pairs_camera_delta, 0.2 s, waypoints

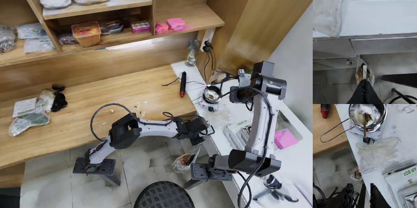R 355 -30 742, -2 10 100, 100 8 1, 20. L 246 180 887, 60 29 75, 25 82 -52, 2. Camera 917, 3 -55 -84

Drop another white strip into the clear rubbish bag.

R: position x=+0 y=+0 z=+0 rotation rx=+0.1 ry=+0.1 rz=+0.0 | L: position x=-1 y=+1 z=+0 rotation rx=+0.0 ry=-0.4 rz=+0.3 grip=+21
